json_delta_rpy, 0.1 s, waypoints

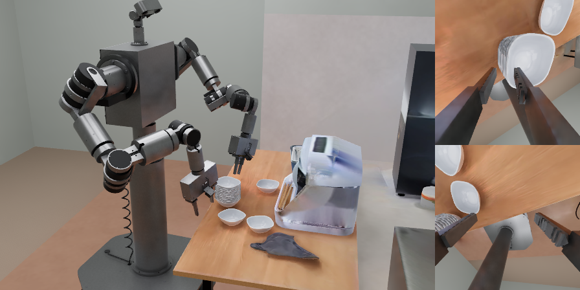R 383 -281 138, 5 23 -97, -33 -92 -23, 78. L 399 65 136, -14 -29 -95, -31 -89 32, 23. Camera 937 -1682 922, -32 88 -34, 94 34 0

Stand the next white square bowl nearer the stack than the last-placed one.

{"right": {"position": {"x": 0.0, "y": 0.2, "z": -0.3}, "rotation": {"roll": -0.2, "pitch": 0.0, "yaw": 0.1}}, "left": {"position": {"x": -2.7, "y": -4.5, "z": 2.5}, "rotation": {"roll": 0.0, "pitch": -0.2, "yaw": -0.4}}}
